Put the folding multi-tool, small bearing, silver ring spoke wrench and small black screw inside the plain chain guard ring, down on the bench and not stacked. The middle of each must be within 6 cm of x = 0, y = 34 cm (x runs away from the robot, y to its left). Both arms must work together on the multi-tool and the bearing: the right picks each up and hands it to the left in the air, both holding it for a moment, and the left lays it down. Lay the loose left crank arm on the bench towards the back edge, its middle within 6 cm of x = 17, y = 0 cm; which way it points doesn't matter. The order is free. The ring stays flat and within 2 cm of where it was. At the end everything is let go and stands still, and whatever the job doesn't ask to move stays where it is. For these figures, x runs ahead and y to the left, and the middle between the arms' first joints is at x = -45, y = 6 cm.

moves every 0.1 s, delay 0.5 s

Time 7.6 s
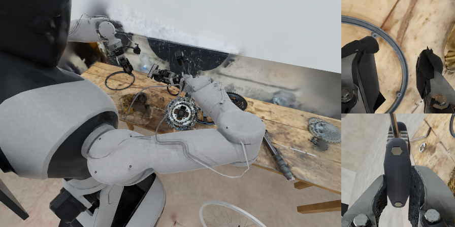C552 R484615398416503555529587540018e547585291 L443645437536589474527463411029e354578416

Re501507498 L530466465478498473508
L534471463481498477511e504526500
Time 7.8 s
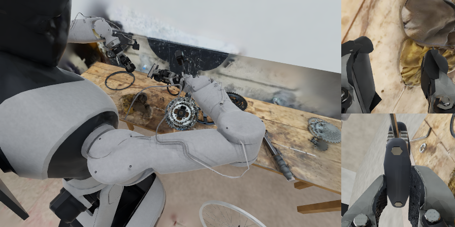C552 R484615398416503555529587540018e547585291 L449637430554574461519444419036e350580415

L538474461484499480507e512527502
L531484467490501487500
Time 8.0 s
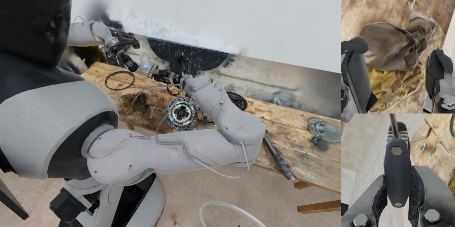C552 R484615398416503555529587540018e547586291 L456629424569555452507430429043e348583414

L523495476496501496500
L513499488
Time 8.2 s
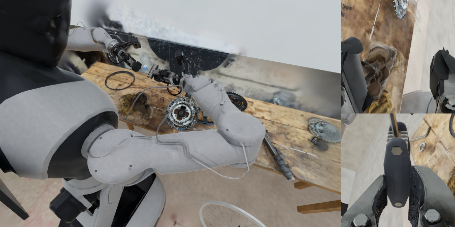C552 R483615398416504554530587540018e547587291 L462620418579530447492419442050e347587414

L504499494
hold
